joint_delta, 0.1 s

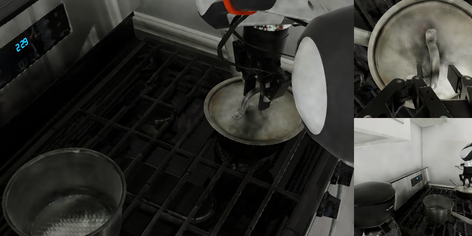R joints -37 24 -7 -99 4 123 -115, 477 -454 152, 0 1 -100, -94 34 0, 40. Camera 117 216 801, 46 -56 -68, -77 -63 0

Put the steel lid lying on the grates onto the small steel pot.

R502503498509497497508499
